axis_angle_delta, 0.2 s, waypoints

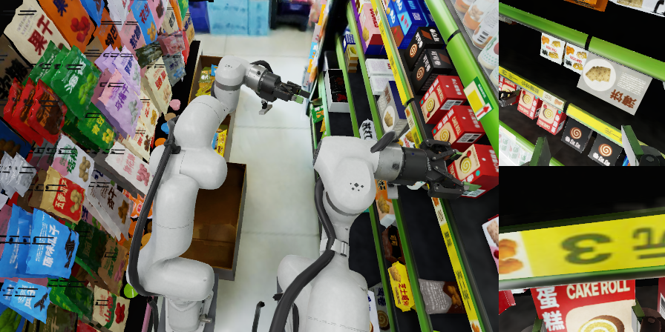R 179 -498 50, -11 -99 0, 99 -11 0, 73. L 591 -187 -154, -48 -88 0, 79 -43 -44, 72. Camera -170 -12 615, 52 1 -85, 4 -100 1

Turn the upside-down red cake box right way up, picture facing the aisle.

right position: 0.2 2.4 1.3; rotation: 0.84 0.54 -0.09 0.2; gripper: 3.2
left position: 0.0 0.0 0.0; gripper: 7.2
